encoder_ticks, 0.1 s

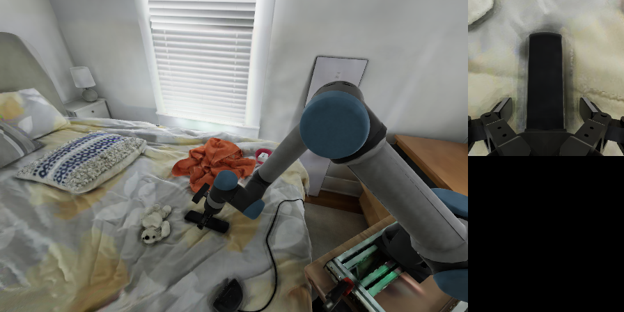R joints -143 -37 101 -174 -89 -4, 472 524 -2, 26 22 -94, 65 -76 0, 85. Camera -46 660 695, 74 -37 -56, -43 -90 3
416,1632,3193,65,1040,2003,85

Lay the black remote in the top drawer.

416,1633,3193,64,1039,2004,81
